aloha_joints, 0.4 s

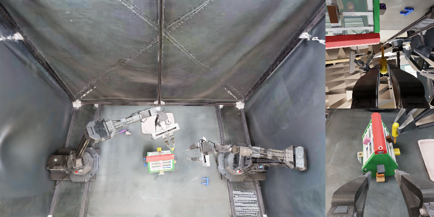R joints -14 -42 64 64 17 -71, 25 -159 195, -4 88 -48, 100 4 -1, 37. L joints 27 33 -26 -56 85 -77, 58 -67 219, -74 -37 -56, 37 -92 11, 11. Camera -208 8 1243, 44 -2 -90, 0 -100 3
[0.473, 0.574, -0.448, -0.975, 1.483, -1.350, 0.18, -0.248, -0.735, 1.110, 1.123, 0.291, -1.243, 0.60]

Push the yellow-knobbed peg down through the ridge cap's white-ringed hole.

[0.437, 0.602, -0.492, -0.994, 1.518, -1.441, 0.00, -0.249, -0.735, 1.114, 1.125, 0.287, -1.238, 0.61]
